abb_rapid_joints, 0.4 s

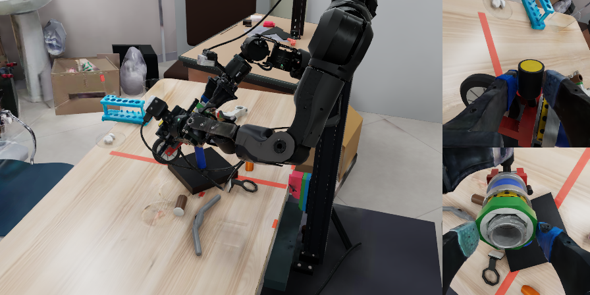R joints 12 9 -20 103 30 4 -65, 322 13 205, 49 57 -66, 56 -79 -27, 52. L joints -20 -28 26 76 -67 -10 29, 402 86 174, 69 -59 -42, -31 -77 56, 22. Camera -55 1004 776, 27 -79 -55, -95 -32 0
T_ROB_R: MoveAbsJ [12.3,9.3,-20.5,103.1,30.1,4.4,-65.2], vmax, fine, tool0;
T_ROB_R: g_MoveTo 51.6;
T_ROB_L: MoveAbsJ [-19.8,-28.4,26.5,76.3,-67.0,-9.8,28.5], vmax, fine, tool0;
T_ROB_L: g_MoveTo 22.3;

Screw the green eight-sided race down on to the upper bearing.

T_ROB_R: MoveAbsJ [9.2,-2.4,-10.7,102.6,39.9,-32.0,-66.6], vmax, fine, tool0;
T_ROB_R: g_MoveTo 10.5;
T_ROB_L: MoveAbsJ [-19.8,-28.4,26.5,76.4,-66.9,-9.8,28.5], vmax, fine, tool0;
T_ROB_L: g_MoveTo 0.0;
